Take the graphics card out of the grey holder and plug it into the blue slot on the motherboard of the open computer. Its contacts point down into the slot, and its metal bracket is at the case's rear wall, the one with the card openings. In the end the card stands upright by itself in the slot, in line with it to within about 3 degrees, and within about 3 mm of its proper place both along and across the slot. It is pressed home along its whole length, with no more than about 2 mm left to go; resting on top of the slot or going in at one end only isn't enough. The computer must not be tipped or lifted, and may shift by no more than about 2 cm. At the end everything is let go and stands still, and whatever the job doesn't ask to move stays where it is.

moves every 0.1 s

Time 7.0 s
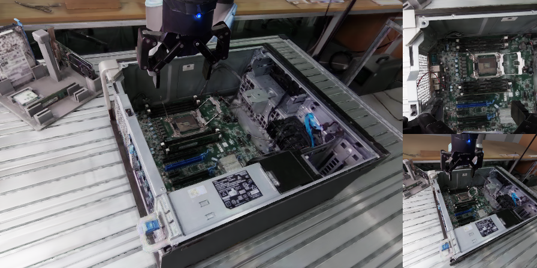C548 R501572343501599510593495536090

R492499506500500500491
R484499513500499500491
R467497526500495500483
R457496534499492501491
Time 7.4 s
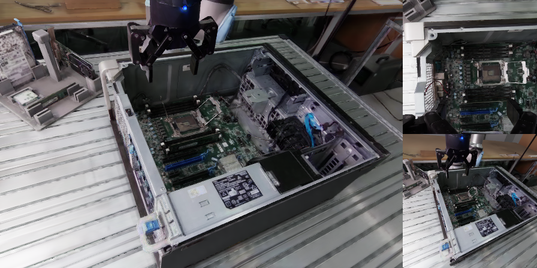C548 R493572348501599510592495539077

R446495542499488501483
R445496544498486501491
R443496545499484500483
R443495545498484501491
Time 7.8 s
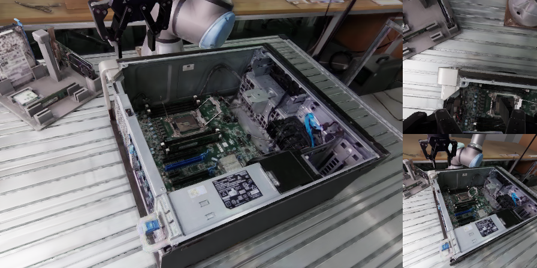C548 R474570364499600509584496555060

R442495545499484501483
R443495545498484501491
R443495545499484500483
R443495545498484500491
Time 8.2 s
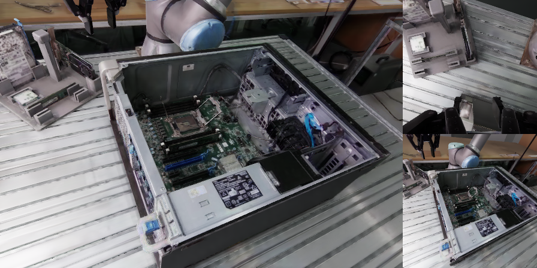C548 R453569380496600506571498571042

R443497545498484500483
R444499545498484500491
R452513539499488500492
R459526533499492500500
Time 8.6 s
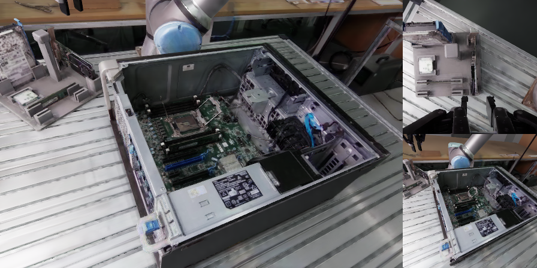C548 R434570396496600504557500582029

R476533518
R487528509
R498516501
R499507501
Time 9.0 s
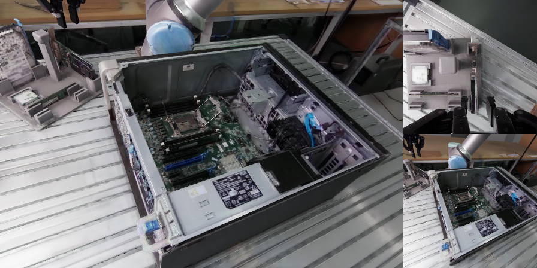C548 R430579399496600503556500583029

hold
hold
R499510500
R498520501
R497535501
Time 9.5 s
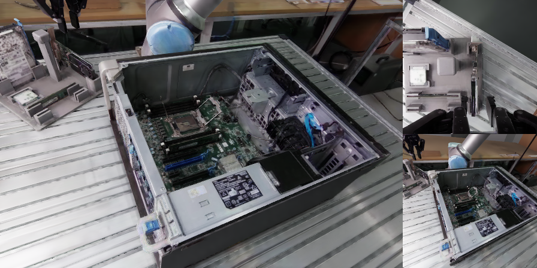C548 R429584399496600503556500583029

R497541502
R497543502
R497539502
R498532501
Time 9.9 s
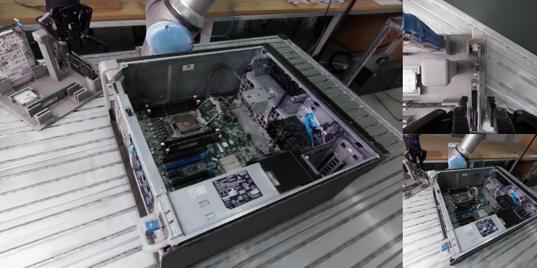C548 R428598400496600503556500583029

R499527501
R499520501
R499517501
R499514501
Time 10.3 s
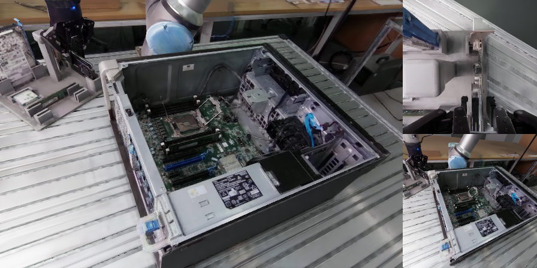C548 R428606400496600503556500583029

R499513501
R499508501
R500503500
hold
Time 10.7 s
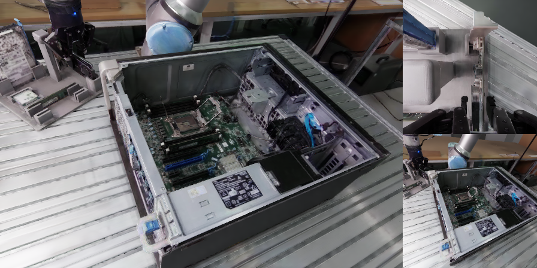C548 R428609400496600503556500583029

hold
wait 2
R499500501500500501471
R499500500500500501471
R499500500500500500471
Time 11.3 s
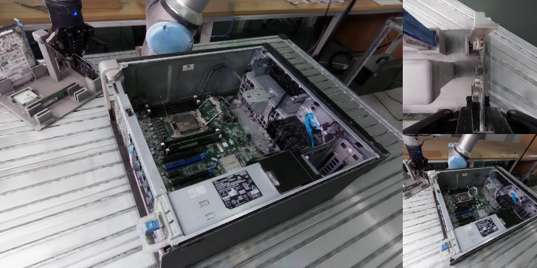C548 R428608400495600503556500583016

R500500500500500500484
R500500500500500500484
R500500500500500500484
hold
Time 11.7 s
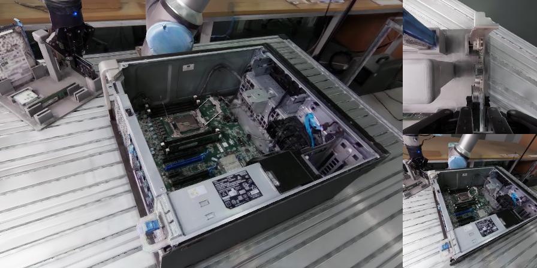C548 R428608400495600503556500583016

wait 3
R500491500
R500483500
R500471500
R500466500
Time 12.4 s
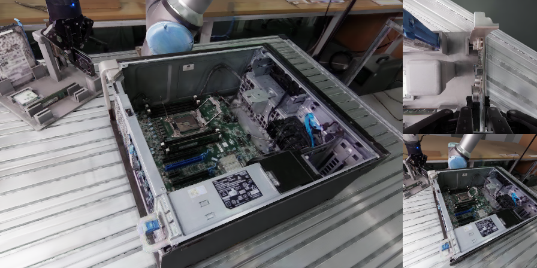C548 R428602400496600503556500583016

R499450500
R499439500
R499427500
R500425500
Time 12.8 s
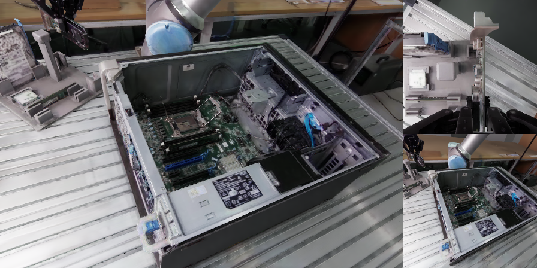C548 R428580400496600503556500583016

R508426493
R516430487500498500490
R536453471500492500490
R549473461500486500490
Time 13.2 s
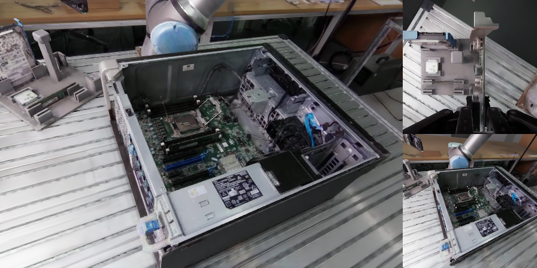C548 R435558394496600503551500586016

R560494453499480499490
R560496453499478499490
R561500453499477499490
R561500452500477499490
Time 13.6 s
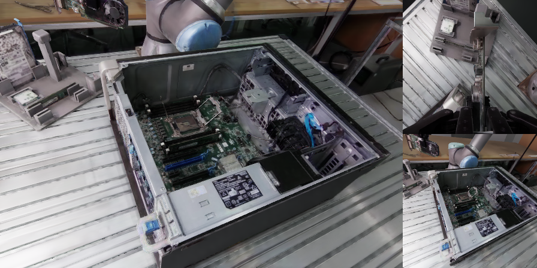C548 R457557377496600501526500597016

R560500452500477499490
R560500452500477499490
R560500452499478499490
R560500452500478498490
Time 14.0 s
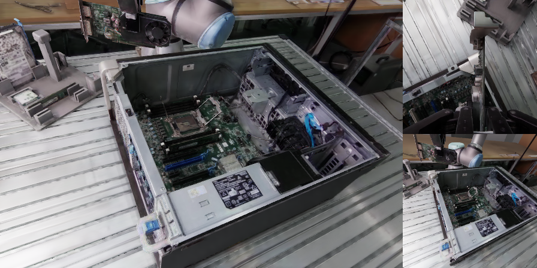C548 R479557360498600500498500600016

R561500452500477498490
R561500452500477499490
R561501453500478499490
R561501452500479499490
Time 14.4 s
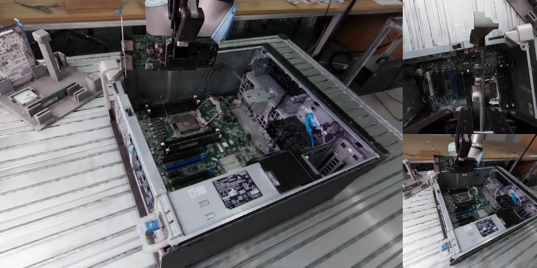C548 R501557343499600500470500595016

R553519458500484499490
R547537463500489499490
R526555480500496499490
R513559491
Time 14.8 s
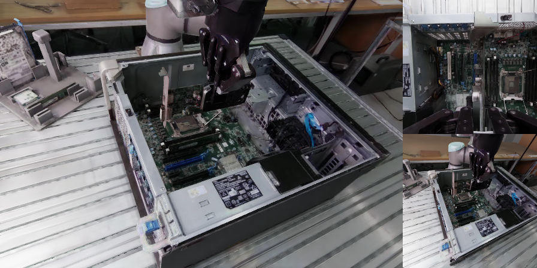C548 R515570331500600500458500591016

R501554500
R501545500
R501532500
R500526501
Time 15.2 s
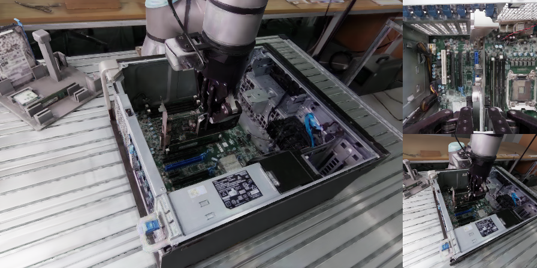C548 R515585331500600500458500591016

R500514500
R500507500
hold
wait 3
R498508499
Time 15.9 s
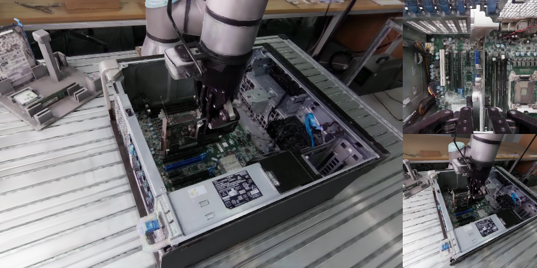C548 R515588331500600500458500591016

R496517498
R493525498
R493526497
R492523497
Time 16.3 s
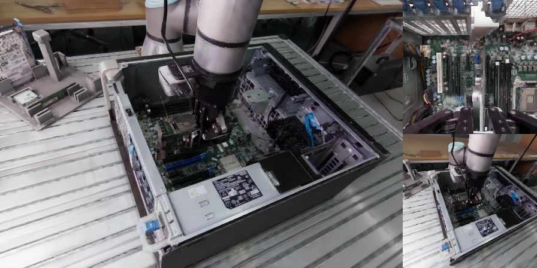C548 R513596330501600500458500591016

R491519496
R490512497
R490509497
R491507497
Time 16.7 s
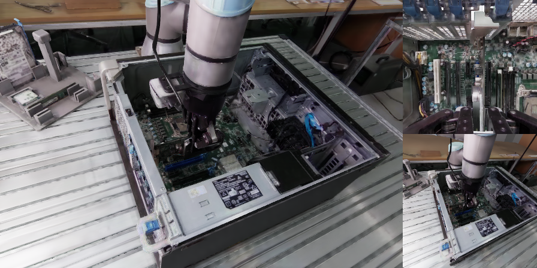C548 R510600329501600500458500591016

R492507497
R494508498
R496509499
R498506500
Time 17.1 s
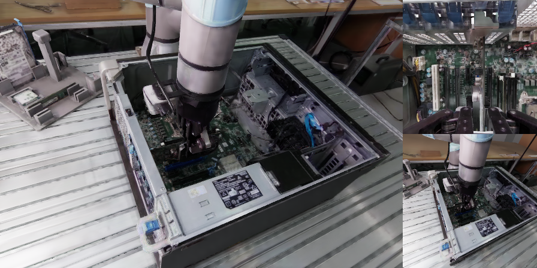C548 R508603328501600500458500591016

R499503500
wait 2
R499500501
R498501501
R498502501501500501490
R499503500
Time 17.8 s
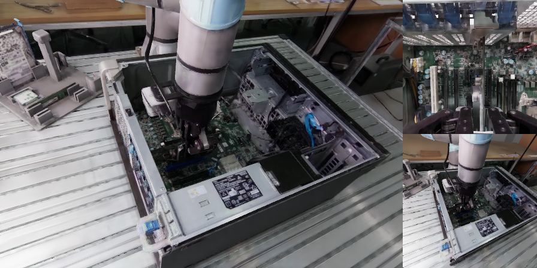C548 R507604328500600500458500591016

R500504500
R500505500501500500490
R500504500
R500505500
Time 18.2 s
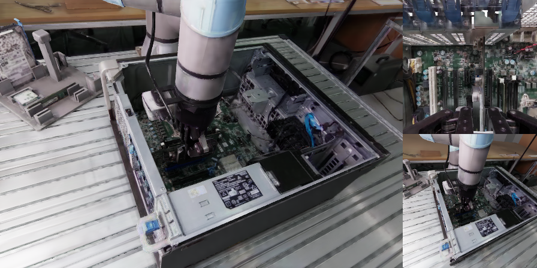C548 R507605328500600501458499591016

R500504500
R500504501
R500503502
R500503502
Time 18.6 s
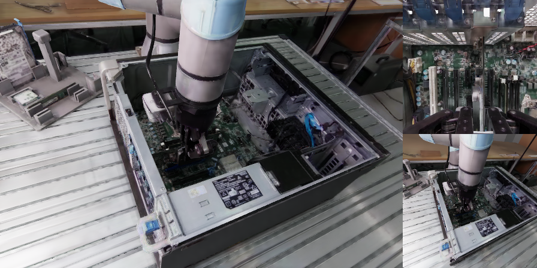C548 R507606327500600501458499591016

R500503501
R500503501
R500502501
R499501501
R499501501
R499502501
R499502501
R499502501
R499501501
hold
R499501501
R499502501
R499502501
R499502501
R500500500
hold
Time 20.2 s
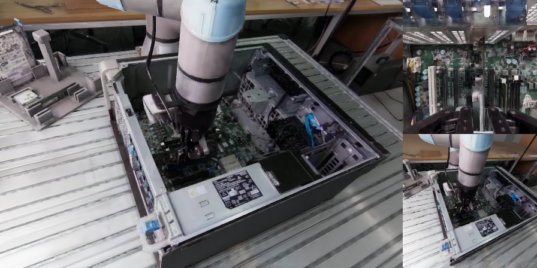C548 R508607327500600501458499591016

R500499501
hold
hold
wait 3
R500500500500500500518
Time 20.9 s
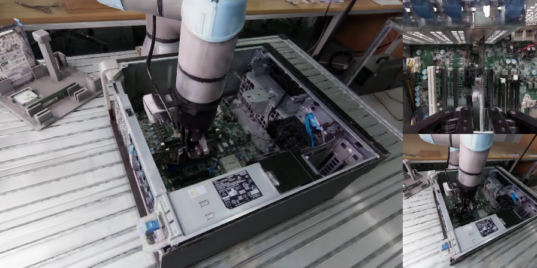C548 R508607328500600501458499591016

R500500500500500500518
R500500500500500500518
R500500500500500500510
hold
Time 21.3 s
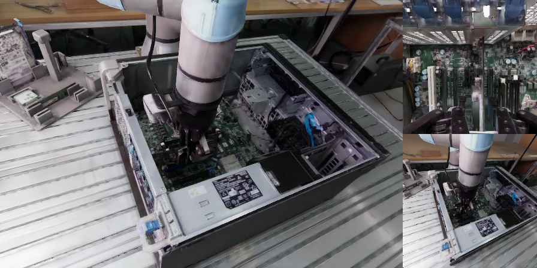C548 R508607328500600501458499591034

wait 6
R500492500
R500484500
R500471499
R500465499
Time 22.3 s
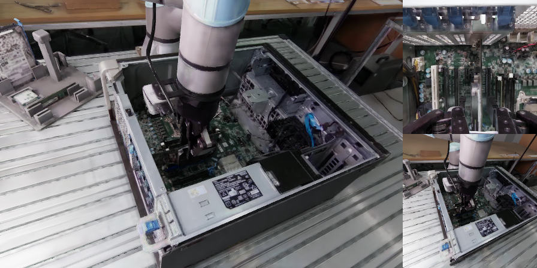C548 R508600328500600502458498591034

R500451499
R500443500
R500438500
R501441500
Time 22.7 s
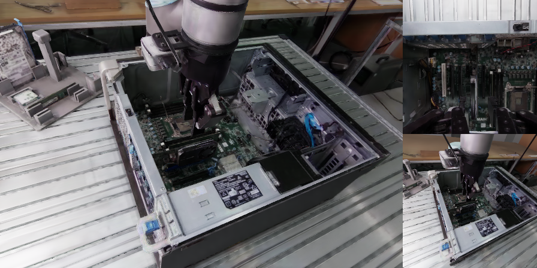C548 R508580328500600502458498591034

R501455500
R501467499
R500485500
R500493499
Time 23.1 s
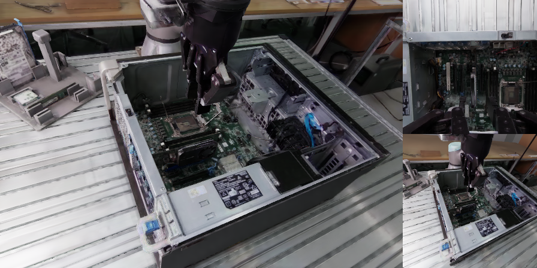C548 R508569327499600501458498591034

hold
hold
hold
hold
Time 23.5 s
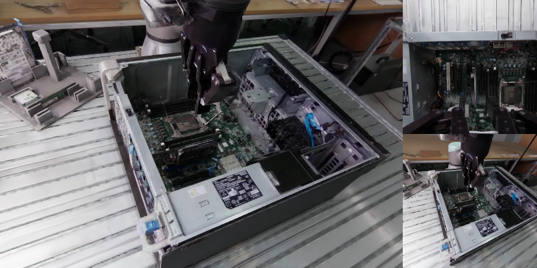C548 R508569327500600501458499591034

hold
hold
hold
hold
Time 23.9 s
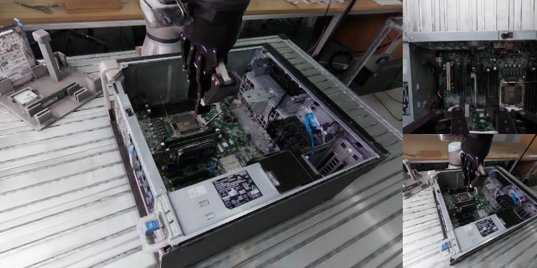C548 R508569327500600501458499591034

hold
hold
hold
hold
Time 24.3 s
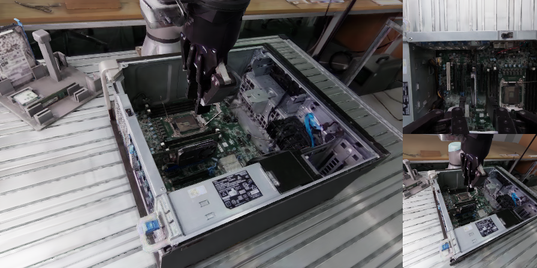C548 R508569327500600501458499591034

done
